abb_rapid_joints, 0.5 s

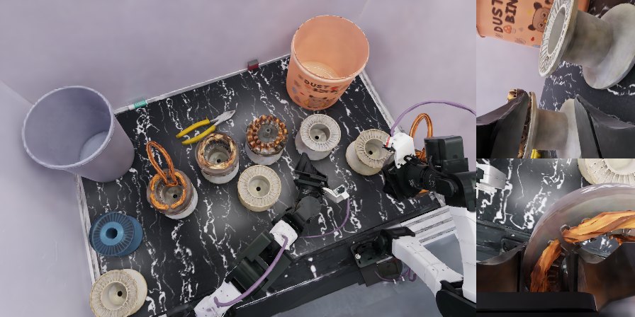R joints -12 57 71 -82 -14 -26, 166 -314 227, 41 14 -90, 29 -96 -2, 35. L joints -65 132 67 61 -24 68, 326 -167 97, 75 -66 -5, -27 -24 -93, 51. Camera 122 145 1045, 29 -11 -95, -33 -94 0
T_ROB_R: MoveAbsJ [-12.0,57.2,71.0,-81.9,-13.9,-25.6], vmax, fine, tool0;
T_ROB_R: g_MoveTo 35.1;
T_ROB_L: MoveAbsJ [-64.9,132.0,67.0,60.8,-23.8,68.3], vmax, fine, tool0;
T_ROB_L: g_MoveTo 51.4;

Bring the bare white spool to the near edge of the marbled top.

T_ROB_R: MoveAbsJ [-12.0,57.2,71.0,-81.9,-13.8,-25.3], vmax, fine, tool0;
T_ROB_R: g_MoveTo 0.0;
T_ROB_L: MoveAbsJ [-65.2,132.4,68.0,61.3,-23.9,68.5], vmax, fine, tool0;
T_ROB_L: g_MoveTo 50.8;
